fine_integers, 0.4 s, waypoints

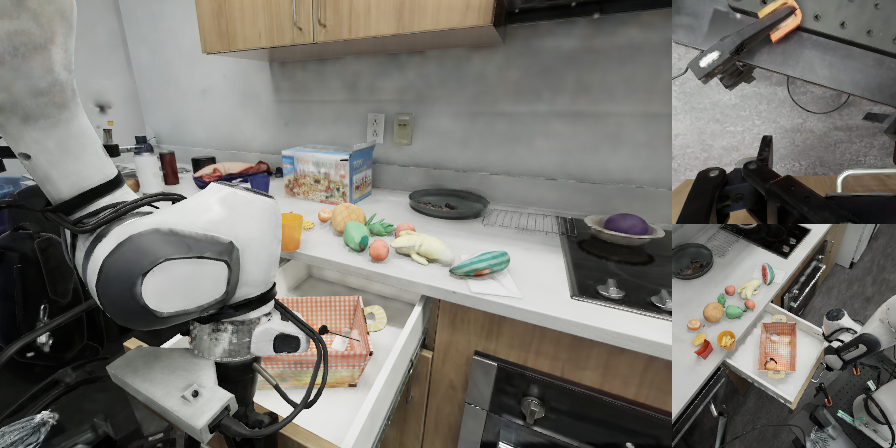R 244 -41 132, -26 -5 -96, -28 96 2, 88. Camera 169 -334 556, 64 67 -36, 72 -69 -1
24357,-4059,13239,4175,-28426,230,8779

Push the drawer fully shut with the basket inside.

26787,-4514,13065,4293,-28623,539,8769
